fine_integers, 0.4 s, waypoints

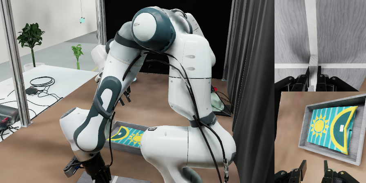R 396 -122 166, -57 23 -79, 82 10 -56, 39. L 284 435 36, -38 -2 -92, 5 -100 0, 15. Camera -39 1166 758, 26 -90 -36, -96 -27 0
39617,-12197,16611,-17486,-17976,3263,3855,28435,43513,3587,30731,728,-6149,1504

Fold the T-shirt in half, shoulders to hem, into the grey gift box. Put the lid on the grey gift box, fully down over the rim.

36029,-15358,19928,-19023,-18652,589,4686,28557,41533,7806,30719,506,-6144,18
